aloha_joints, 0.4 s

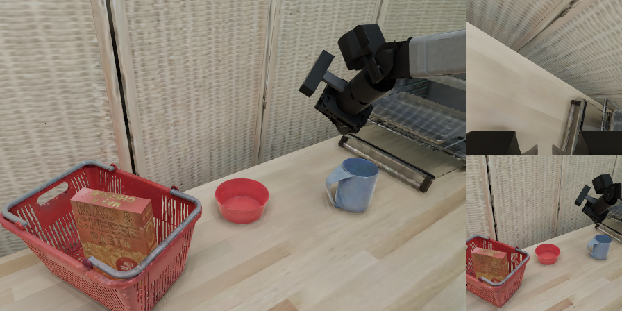R joints -8 97 77 -26 8 -42, 432 -117 164, 66 -23 -71, 30 -79 54, 17. Camera 4 465 497, 72 -47 -51, -55 -84 1
[-0.148, 1.692, 1.341, -0.451, 0.133, -0.735, 0.23]

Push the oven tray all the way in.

[-0.285, 1.687, 1.306, -0.375, 0.115, -0.878, 0.14]
